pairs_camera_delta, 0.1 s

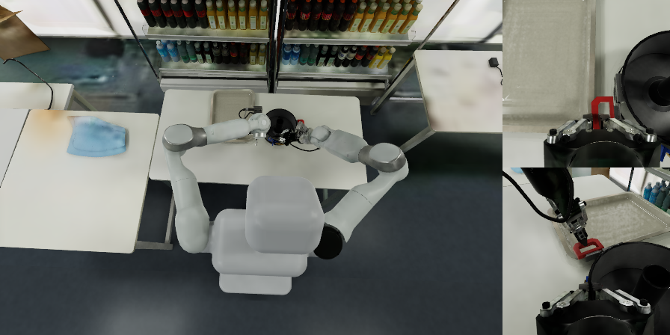R 118 -163 1347, -71 -6 71, 37 -88 30, 6. L 22 -192 1357, -3 -2 100, 100 -3 3, 11. Camera 1303, -1 -32 -95

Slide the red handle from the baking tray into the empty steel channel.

R: rotation rx=-0.1 ry=+0.1 rz=+0.0 grip=-6 | L: position x=+3 y=-2 z=+3 rotation rx=-0.6 ry=+0.9 rz=+0.0 grip=-11
